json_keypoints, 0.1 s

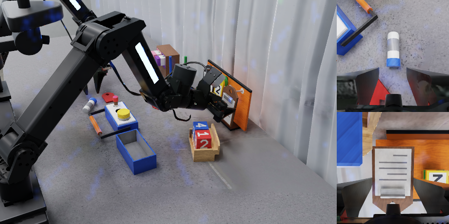R 599 -154 97, 93 -7 -35, 8 100 1, 72. L 299 219 46, -15 -49 -86, -70 67 -26, 43. Camera 23 -833 611, 41 74 -53, 87 -49 0
{"right": {"points": [486.9, -145.5, 139.3, 595.3, -199.7, 96.7, 602.5, -108.4, 97.3]}, "left": {"points": [317.8, 278.2, 148.4, 277.2, 239.8, 37.6, 321.2, 198.1, 53.7]}}

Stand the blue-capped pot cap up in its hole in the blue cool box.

{"right": {"points": [491.9, -146.3, 137.2, 600.4, -195.4, 93.9, 606.8, -114.4, 94.2]}, "left": {"points": [317.7, 278.1, 148.3, 276.9, 240.0, 37.5, 321.3, 197.7, 53.8]}}
